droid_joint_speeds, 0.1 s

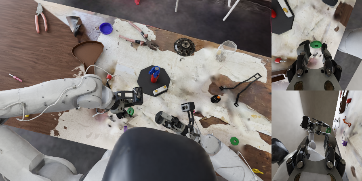R joints -56 -20 25 -122 61 -32 22, 309 -47 157, 31 91 27, 4 27 -96, 53. L joints -42 -31 31 -127 -17 -14 -48, 301 90 131, 2 -51 -86, -95 -26 14, 36. Camera 159 27 868, 31 7 -95, 22 -98 0

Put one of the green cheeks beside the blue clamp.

[0.00, 0.00, 0.00, 0.00, 0.00, 0.00, 0.00, 0.55, 0.24, 0.01, -0.11, 0.12, 0.38, -0.47, 0.66, 1.00]
